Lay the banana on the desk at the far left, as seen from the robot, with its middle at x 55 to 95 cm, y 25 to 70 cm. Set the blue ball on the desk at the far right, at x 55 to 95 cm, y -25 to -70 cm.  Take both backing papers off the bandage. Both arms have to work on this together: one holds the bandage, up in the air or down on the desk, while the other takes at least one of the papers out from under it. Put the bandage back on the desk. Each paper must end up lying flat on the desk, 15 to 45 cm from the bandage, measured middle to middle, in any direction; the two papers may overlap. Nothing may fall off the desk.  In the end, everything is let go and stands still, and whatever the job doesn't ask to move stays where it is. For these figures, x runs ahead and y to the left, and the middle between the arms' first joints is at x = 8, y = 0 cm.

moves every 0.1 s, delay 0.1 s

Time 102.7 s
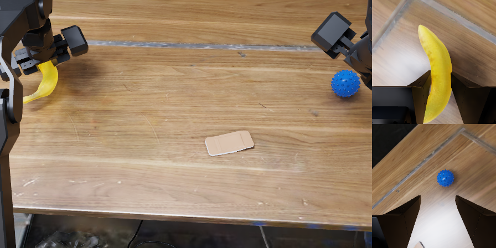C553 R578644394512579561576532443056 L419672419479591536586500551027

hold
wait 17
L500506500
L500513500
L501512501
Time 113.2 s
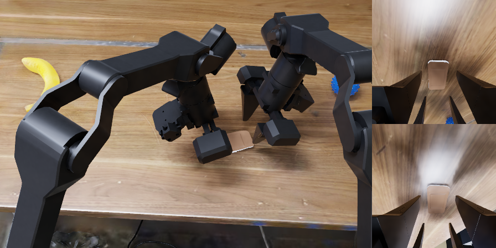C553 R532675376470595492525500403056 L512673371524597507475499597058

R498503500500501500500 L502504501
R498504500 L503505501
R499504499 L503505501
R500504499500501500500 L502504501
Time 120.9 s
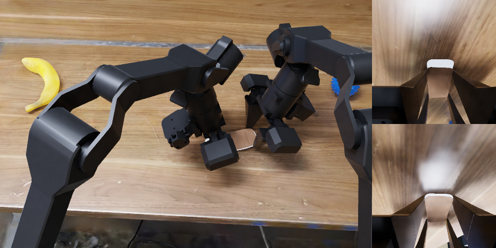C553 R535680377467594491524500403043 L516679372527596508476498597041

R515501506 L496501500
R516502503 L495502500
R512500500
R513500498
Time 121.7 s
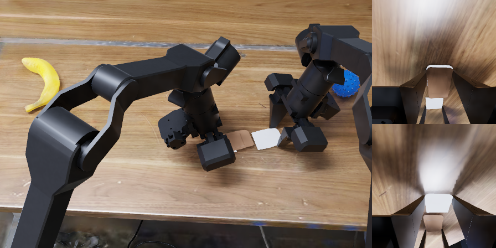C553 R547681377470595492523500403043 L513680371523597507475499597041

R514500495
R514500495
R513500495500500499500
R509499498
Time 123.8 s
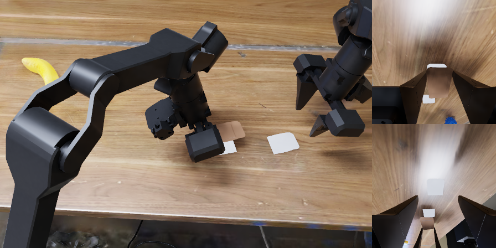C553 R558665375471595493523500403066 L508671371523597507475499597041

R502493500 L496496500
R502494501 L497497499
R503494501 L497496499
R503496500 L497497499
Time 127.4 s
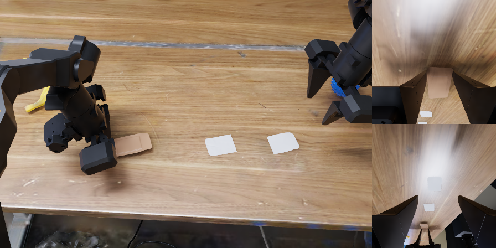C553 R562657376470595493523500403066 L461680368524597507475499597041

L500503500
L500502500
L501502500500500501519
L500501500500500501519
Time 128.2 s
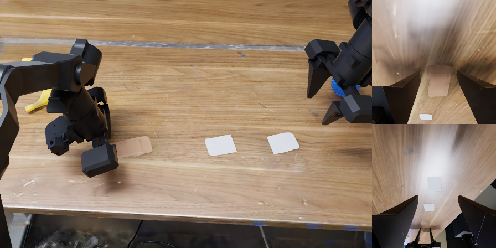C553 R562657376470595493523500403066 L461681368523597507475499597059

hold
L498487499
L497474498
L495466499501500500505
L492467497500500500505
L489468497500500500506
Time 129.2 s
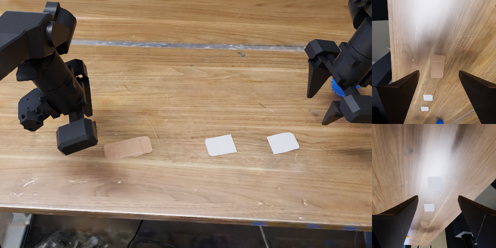C553 R562657376470595493523500403066 L454657366523597507474499597069

L497493499
L500500500
hold
hold
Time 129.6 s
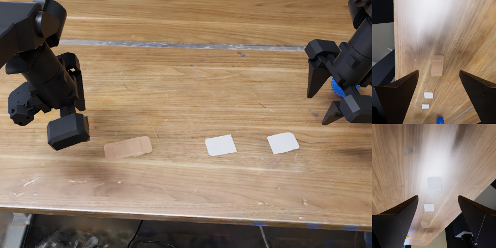C553 R562657376470595493523500403066 L453655365523597507475499597069

hold
hold
hold
hold
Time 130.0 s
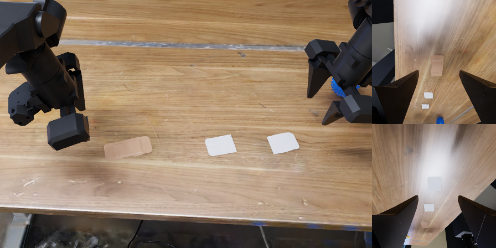C553 R562657376470595493523499403066 L453655365523597507475499597069

hold
hold
hold
hold
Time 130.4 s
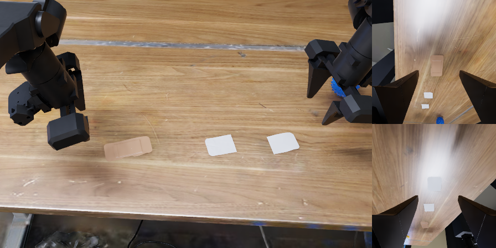C553 R562657376470595493523499403066 L453655365523597507475499597069

hold
hold
hold
hold
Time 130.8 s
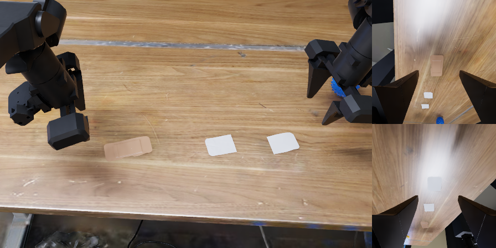C553 R562657376470595493523499403066 L453655365523597507475499597069

done
